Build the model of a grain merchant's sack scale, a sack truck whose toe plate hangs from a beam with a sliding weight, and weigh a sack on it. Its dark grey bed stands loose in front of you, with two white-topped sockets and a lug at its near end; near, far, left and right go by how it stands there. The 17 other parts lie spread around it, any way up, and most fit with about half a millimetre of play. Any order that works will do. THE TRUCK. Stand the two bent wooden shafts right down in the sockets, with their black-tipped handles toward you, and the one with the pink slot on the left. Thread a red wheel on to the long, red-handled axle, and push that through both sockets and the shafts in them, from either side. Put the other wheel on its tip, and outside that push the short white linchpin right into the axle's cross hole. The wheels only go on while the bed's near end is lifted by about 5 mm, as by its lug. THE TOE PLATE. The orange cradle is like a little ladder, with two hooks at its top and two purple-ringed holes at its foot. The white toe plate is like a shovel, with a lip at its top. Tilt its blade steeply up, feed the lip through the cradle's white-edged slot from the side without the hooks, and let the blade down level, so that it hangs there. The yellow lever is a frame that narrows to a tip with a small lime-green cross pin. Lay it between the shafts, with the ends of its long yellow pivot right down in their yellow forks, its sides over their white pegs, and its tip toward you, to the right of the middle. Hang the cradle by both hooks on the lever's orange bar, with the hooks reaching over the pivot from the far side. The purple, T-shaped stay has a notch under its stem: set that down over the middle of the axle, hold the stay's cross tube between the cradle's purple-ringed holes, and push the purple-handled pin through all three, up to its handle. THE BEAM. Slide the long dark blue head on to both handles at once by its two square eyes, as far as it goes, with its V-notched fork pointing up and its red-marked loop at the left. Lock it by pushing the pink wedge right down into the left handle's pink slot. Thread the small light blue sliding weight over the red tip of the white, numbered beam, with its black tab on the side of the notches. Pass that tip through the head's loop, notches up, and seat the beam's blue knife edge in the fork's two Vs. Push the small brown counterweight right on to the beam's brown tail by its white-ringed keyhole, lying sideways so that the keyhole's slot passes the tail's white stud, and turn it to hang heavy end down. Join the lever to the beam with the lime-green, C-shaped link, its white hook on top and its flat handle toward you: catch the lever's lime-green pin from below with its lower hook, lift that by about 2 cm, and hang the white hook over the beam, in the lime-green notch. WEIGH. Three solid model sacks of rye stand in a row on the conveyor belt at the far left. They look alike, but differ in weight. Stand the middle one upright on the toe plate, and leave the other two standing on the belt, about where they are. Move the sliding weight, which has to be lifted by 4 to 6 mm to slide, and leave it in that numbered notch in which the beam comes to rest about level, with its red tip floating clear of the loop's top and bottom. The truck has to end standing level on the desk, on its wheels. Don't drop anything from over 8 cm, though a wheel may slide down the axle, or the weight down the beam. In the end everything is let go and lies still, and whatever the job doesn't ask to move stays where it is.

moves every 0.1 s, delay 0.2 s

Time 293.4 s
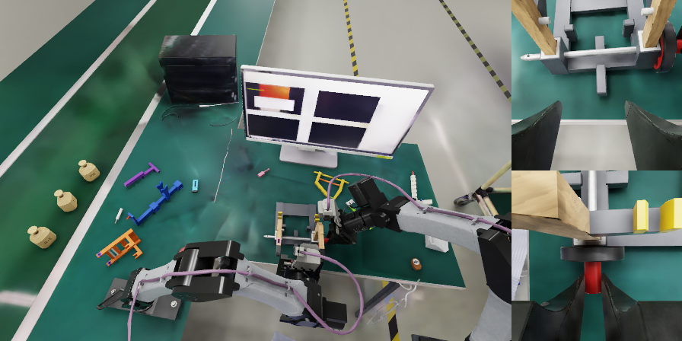C553 R556713341434575497507509599016 L529709318508538592599507489070

L469501484486498504500
L462500484485498507500
L456501482484498509500
L455501482483498510500
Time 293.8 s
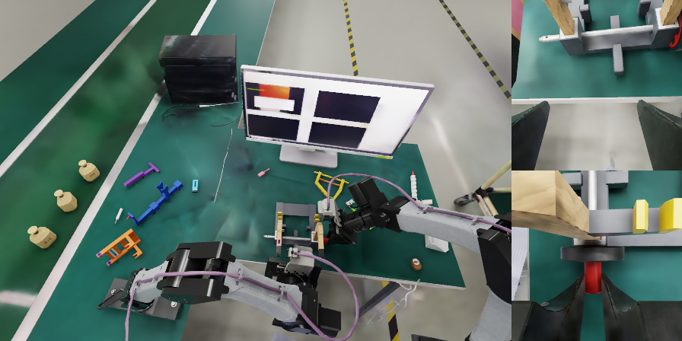C553 R556713341434575497507509599016 L520707314505546589599512489086

L453502482483498512500
L451503482483498513500
L450503483481499515500
L449503484480499517500
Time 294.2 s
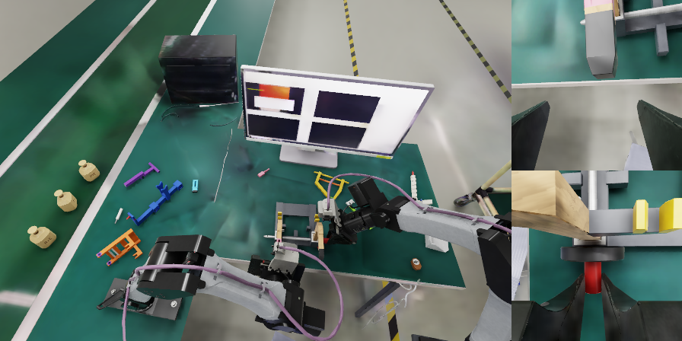C553 R556713341434575497507509599016 L509705312499555584597519488086

L458503486482499515500
L458504487480500516500
L454503486478500518500
L451500487475501520500
